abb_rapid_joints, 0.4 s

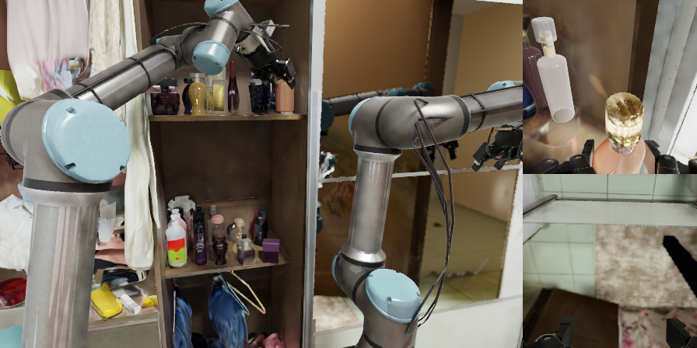R joints 0 -86 77 -81 -61 -91, 265 -899 417, 48 0 -88, -2 100 -1, 88. L joints -134 -103 -50 -63 81 -173, 391 -239 685, 46 -68 -58, -83 -56 0, 51. Camera -554 53 634, 95 -22 -22, -23 -97 0
T_ROB_R: MoveAbsJ [0.2,-86.5,77.4,-81.3,-61.1,-90.7], vmax, fine, tool0;
T_ROB_R: g_MoveTo 87.6;
T_ROB_L: MoveAbsJ [-134.3,-102.8,-50.1,-63.0,80.7,-172.9], vmax, fine, tool0;
T_ROB_L: g_MoveTo 51.5;

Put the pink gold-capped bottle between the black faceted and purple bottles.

T_ROB_L: MoveAbsJ [-134.3,-102.5,-50.4,-62.7,80.7,-172.8], vmax, fine, tool0;
T_ROB_L: g_MoveTo 11.3;
